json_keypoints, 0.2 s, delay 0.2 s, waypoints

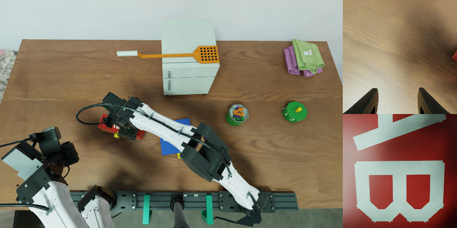R 272 192 46, 3 22 -97, 97 -25 -3, 58. L 177 390 137, 53 23 -82, 39 -92 0, 38. Camera 67 33 794, 34 -1 -94, 0 -100 1
{"right": {"points": [268.8, 165.6, 163.2, 234.3, 202.2, 47.4, 310.2, 182.6, 45.2]}, "left": {"points": [113.7, 362.7, 234.9, 188.3, 363.3, 136.6, 165.9, 416.2, 136.7]}}

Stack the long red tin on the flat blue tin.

{"right": {"points": [264.1, 81.8, 212.2, 232.7, 121.8, 98.2, 301.0, 117.7, 98.5]}, "left": {"points": [114.2, 362.0, 234.6, 189.1, 363.0, 136.5, 166.1, 416.3, 136.7]}}
